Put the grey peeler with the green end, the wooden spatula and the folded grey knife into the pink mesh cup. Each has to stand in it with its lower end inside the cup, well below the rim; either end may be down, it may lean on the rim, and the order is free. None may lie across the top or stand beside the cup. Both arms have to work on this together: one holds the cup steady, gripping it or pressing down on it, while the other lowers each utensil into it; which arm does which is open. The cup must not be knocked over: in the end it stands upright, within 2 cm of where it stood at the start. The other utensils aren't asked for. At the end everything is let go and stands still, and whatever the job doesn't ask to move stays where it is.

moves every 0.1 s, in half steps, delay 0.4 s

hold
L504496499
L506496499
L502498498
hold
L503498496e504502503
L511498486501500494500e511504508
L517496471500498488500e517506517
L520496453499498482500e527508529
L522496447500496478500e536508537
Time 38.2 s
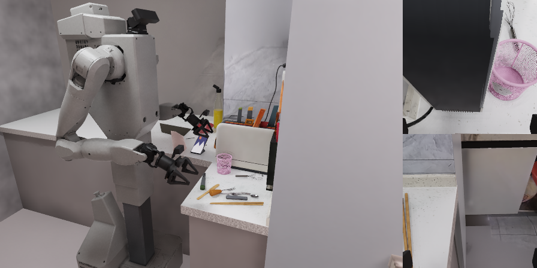C520 R492637487587535466463501407089e344628548 L512635611576560474467500406089e369620657

L518500444498496477500e541508544
L510504445496494479500e547508547
L501508449495490481500e550506549
L490516454495488483500e554504552
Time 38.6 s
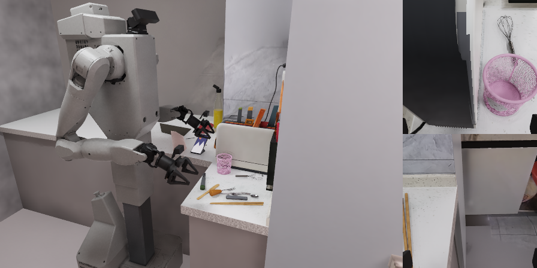C520 R492637487587535466463501407089e344628548 L515634606580554476470502405089e371620660

L482524464497486485500e554502552
L473530479496486489500e552500550
L470534489495486491500e547496547
L468536498497486495500e543496542
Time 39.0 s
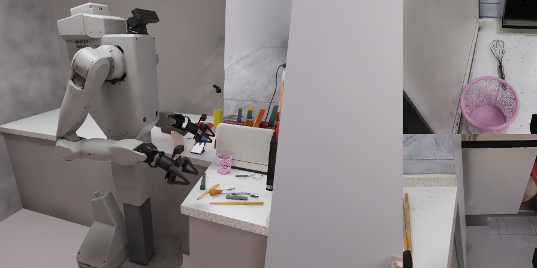C520 R492637487587535466463501407089e344628548 L515635594590539481478503402089e380622669

L471536505498488498500e538496535
L479526506500490498500e530496526
L487516506e518498515
L498506502e509498508
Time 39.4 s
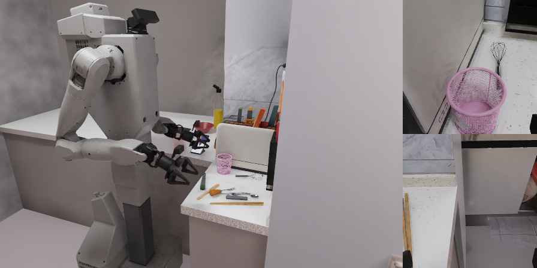C520 R492637487587535466463501407089e344628548 L509642590594532491490501400089e389622678

hold
hold
hold
hold
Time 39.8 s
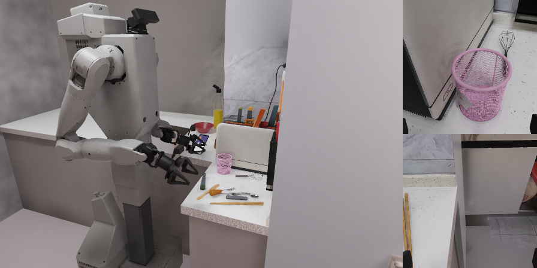C520 R492637487587535466463501407089e344628548 L504646590595532496496501400089e394621682

R500500500478492508460 L502506498498500498500
R500500500459484515460 L502506498
R498500498470488511471e477496437 Le484502487
R497500493469488513492 L501504496501498496500e484504485
R500500498458484517500 L500506500
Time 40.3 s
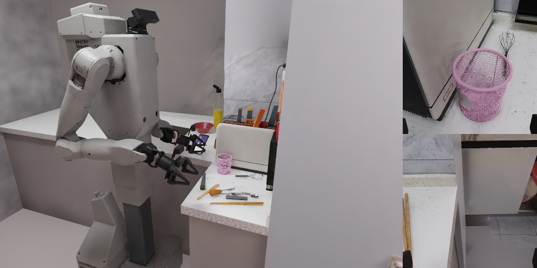C520 R492637487587535466464498407081e344628547 L504646591595531496496500400089e394621683

R500500500450478520500 L499514496498498498500
R499500494448480519500 L499508496
R501500494448480521500 L501512496500500498500
R502500498450480520500 L499506496
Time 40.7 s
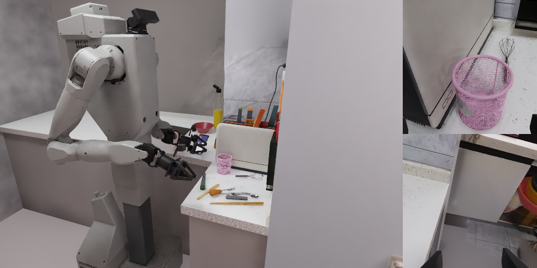C520 R492637487587535465474472408044e340626535 L506647590596528497496501400089e394622681

R501498494428472528500 L503514494501498496500
R499498494408464537500 L508518489499498494500
R499498494387454543500e526412281 L511524486499498494500
R500496490365448551500e547388256 L512520488499498494500
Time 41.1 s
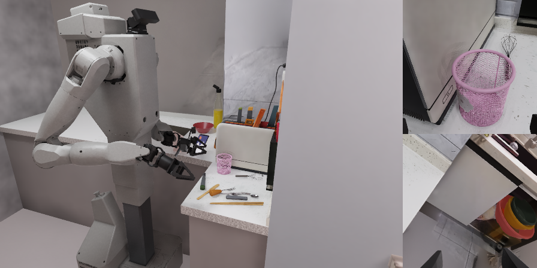C520 R492637487587534464492438422044e336623515 L506649591596528497497501400089e394622681

R498496487346440558500e567368244 L512520488499500494500e493512470
R497494481326434563500e584356245 L512520488499500494500e479512460
R495490473308428566500e593350259 L512522488499496496500
R492488464291424571500e596350277 L510522490499496496500
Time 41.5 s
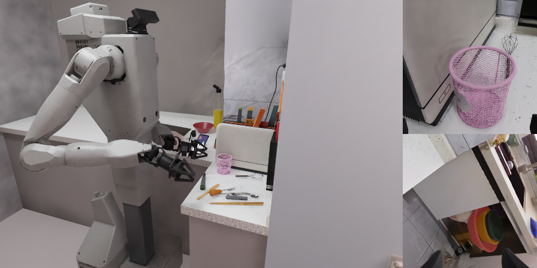C520 R492637488587535466514415449044e337617495 L507653590597524498498501400089e394623678

R511496471311422568500e601380319 L512522488499498494500
R532504479332422564500e604414362 L518518489499498492500
R551512489359424563500e607448401 L519518487499498494500e502512468
R566520495386434559500e611478436 L517518487499498494500e485510457
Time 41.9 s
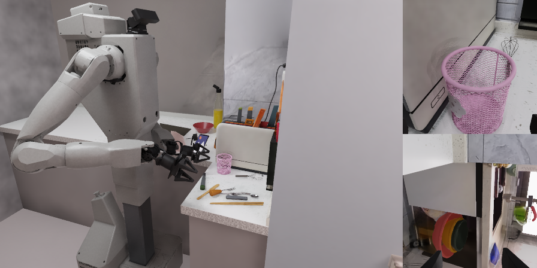C520 R493639493588537470536407492044e343608475 L510657588598520499499501400089e393626672

R576526505409442555500e618504464 L514518488
R584530517428446552500e623520483 L512522490499498496500
R592532528442450551500e630532499 L514516490499498494500
R597532539455454549500e638540510 L515512495499498492500e499508471
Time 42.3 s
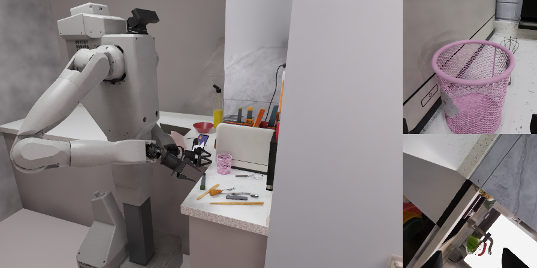C520 R497641497588543478548427549044e354601460 L513662586599515500500501400089e395628668

R599532548463456548500e644542521 L513510494499498494500e485506461
R600534554469456547500e647540528 L509512494499498496500
R599534558476458546500e650538535 L501508492
R597534560480460545500e652532539 L499504496
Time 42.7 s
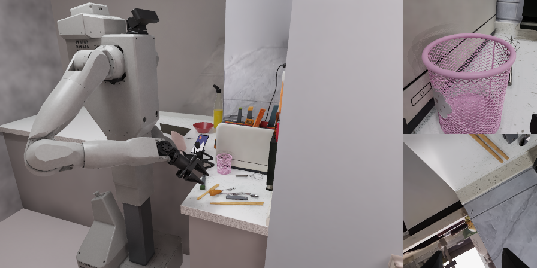C520 R505647501580558485546457577044e367603458 L516665585599511501501500400089e394629662

R593534561482462544500e651526545
R589534560485464540500e647516544
R564516542490476525500e605504529
R551516531492480521500e588496522
